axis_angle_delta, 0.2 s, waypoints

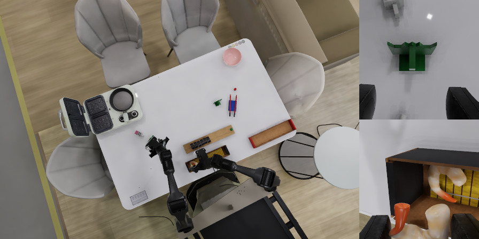R 280 86 100, 4 47 -88, -1 -88 -47, 43. L 508 258 110, 46 17 -87, 35 -94 0, 48. Camera 401 135 1497, 13 -5 -99, -42 -91 -1

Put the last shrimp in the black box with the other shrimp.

right position: 0.4 0.6 -1.5; rotation: 0.30 -0.11 -0.95 0.2; gripper: 3.9
left position: 0.0 0.0 0.0; gripper: 4.8
